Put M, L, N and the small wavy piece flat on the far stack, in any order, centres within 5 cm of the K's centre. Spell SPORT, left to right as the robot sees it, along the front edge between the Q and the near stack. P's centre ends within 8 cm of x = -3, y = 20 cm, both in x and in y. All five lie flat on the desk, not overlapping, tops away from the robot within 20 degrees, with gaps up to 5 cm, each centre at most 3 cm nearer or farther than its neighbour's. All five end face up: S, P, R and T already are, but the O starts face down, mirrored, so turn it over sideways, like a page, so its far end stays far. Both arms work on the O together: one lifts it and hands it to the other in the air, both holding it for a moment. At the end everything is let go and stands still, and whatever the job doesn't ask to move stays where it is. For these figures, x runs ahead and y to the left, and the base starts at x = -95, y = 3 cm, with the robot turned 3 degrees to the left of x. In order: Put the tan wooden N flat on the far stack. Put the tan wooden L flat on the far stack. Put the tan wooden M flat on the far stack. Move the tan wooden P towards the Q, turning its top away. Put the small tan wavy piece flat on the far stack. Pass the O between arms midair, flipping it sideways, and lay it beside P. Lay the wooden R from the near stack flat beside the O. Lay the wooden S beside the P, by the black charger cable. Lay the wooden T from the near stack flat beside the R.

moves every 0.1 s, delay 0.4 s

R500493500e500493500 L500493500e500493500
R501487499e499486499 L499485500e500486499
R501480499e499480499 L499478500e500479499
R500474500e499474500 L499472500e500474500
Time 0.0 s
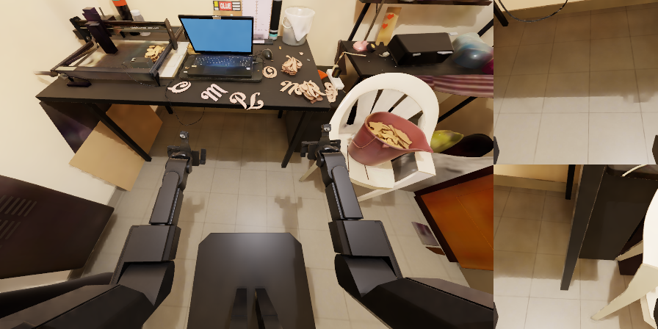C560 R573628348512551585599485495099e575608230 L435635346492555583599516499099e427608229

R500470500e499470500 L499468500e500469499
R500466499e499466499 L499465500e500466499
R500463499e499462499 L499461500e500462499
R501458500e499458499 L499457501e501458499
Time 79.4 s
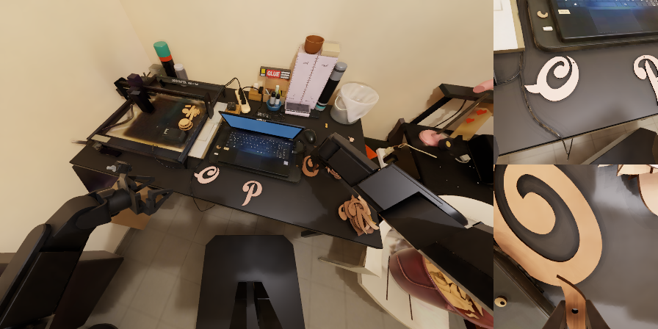C559 R578651334500600501568501426012e605587271 L430616298552559562584478451099e396584192

R566494514503502505500
R569503512502504505500
R566509511502504505500
R546521505500505504500
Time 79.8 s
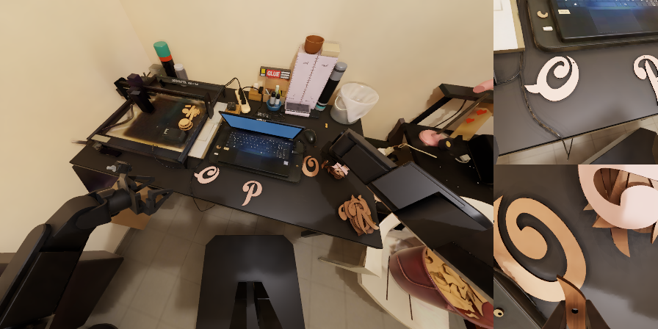C559 R589647338496600505571506430012e611582269 L430616298552559562584478451099e396584192

R529529499498506502500
R509528496497504502500
R495523497498503503500
R487513501500501503500
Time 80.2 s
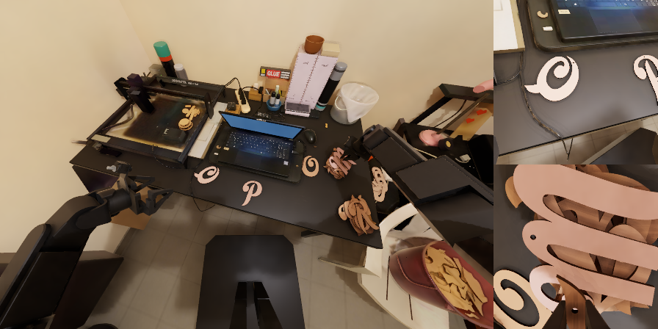C559 R612647345490599511572515432012e617576268 L430616298552559562584478451099e396584192

R488507501500501503500
R491504501500501503500
R491504500499501503500
R491504500499501503500
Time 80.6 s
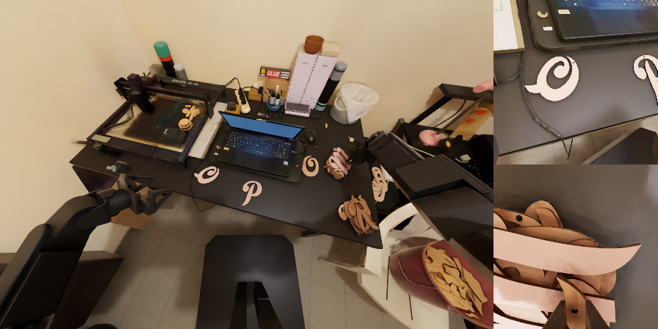C559 R620654344492599510570513429012e616576270 L430616298552559562584478451099e396584192

R491504501
R492503501
R495502501
hold
hold
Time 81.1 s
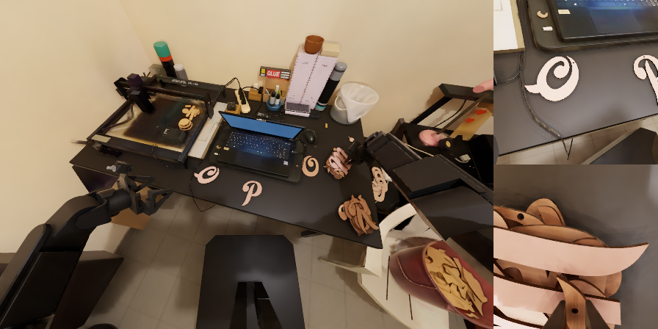C559 R619655344491599510569513429012e616577270 L430616298552559562584478451099e396584192

hold
hold
R499500500500500500520
R499500500500499500521
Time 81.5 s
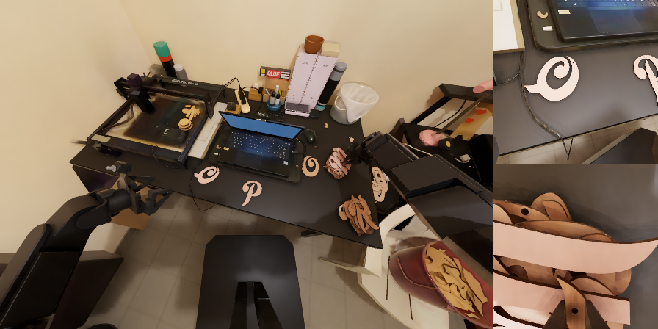C559 R618656344490599509569514429012e615577271 L430616298552559562584478451099e396584192

R499500499500499500513
hold
hold
hold
